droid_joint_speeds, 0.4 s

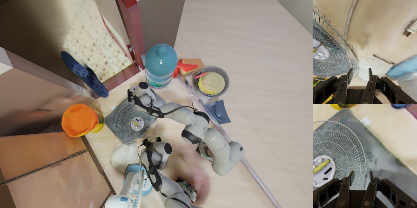R joints -8 60 12 -62 14 128 -53, 813 -173 83, 16 35 -92, 69 -71 -15, 44. L joints -42 11 18 -139 59 144 49, 499 100 111, 36 43 -83, -81 58 -5, 44. Camera 528 -131 1191, 10 -14 -99, -81 -59 0

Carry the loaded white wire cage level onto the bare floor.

[0.02, 0.09, 0.00, 0.09, -0.01, 0.00, 0.01, 0.50, 0.02, 0.08, 0.02, 0.03, 0.05, 0.06, -0.04, 0.49]
